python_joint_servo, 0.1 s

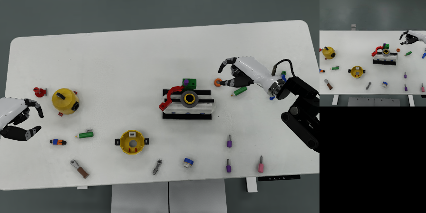R joints 50 -37 30 70 -76 11 7, 503 -159 158, -4 89 -46, 99 10 10, 28, tips -42 125 188, -45 173 205, -49 122 151, -69 128 142, -89 134 133. L joints -110 92 37 -99 64 -24 -14, 349 346 220, -1 -65 -76, 99 -12 9, 22, tips 37 100 198, 41 157 210, 44 111 155, 65 115 148, 87 119 142. Camera 158 27 959, 30 0 -95, 0 -100 0
right.servo_j([0.878, -0.647, 0.521, 1.223, -1.318, 0.186, 0.114])
right.gripper.move(0.028)
right.move_thumb(-0.042, 0.125, 0.188)
right.move_index(-0.045, 0.173, 0.205)
right.move_middle(-0.049, 0.122, 0.151)
right.move_ring(-0.069, 0.128, 0.142)
right.move_little(-0.089, 0.134, 0.133)
left.servo_j([-1.924, 1.605, 0.650, -1.734, 1.114, -0.414, -0.237])
left.gripper.move(0.022)
left.move_thumb(0.037, 0.100, 0.198)
left.move_index(0.041, 0.157, 0.210)
left.move_middle(0.044, 0.111, 0.155)
left.move_ring(0.065, 0.115, 0.148)
left.move_little(0.087, 0.119, 0.142)

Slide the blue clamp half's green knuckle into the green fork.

right.servo_j([0.912, -0.675, 0.505, 1.199, -1.357, 0.228, 0.149])
right.gripper.move(0.034)
left.gripper.move(0.025)
